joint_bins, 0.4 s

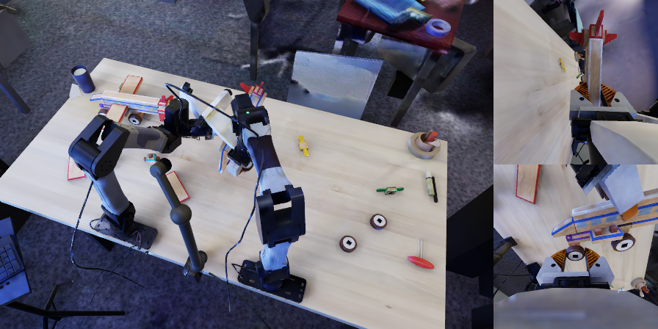R joints 32 91 90 -78 -2 -41, 269 -74 184, 14 12 -98, 95 -29 10, 51. L joints -16 96 44 39 44 -64, 394 0 187, 49 -86 -16, -19 -28 94, 31. Camera -246 -248 1037, 51 17 -85, 32 -95 0

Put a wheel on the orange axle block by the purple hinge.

133 126 127 127 129 133 27 128 128 128 128 128 129 0
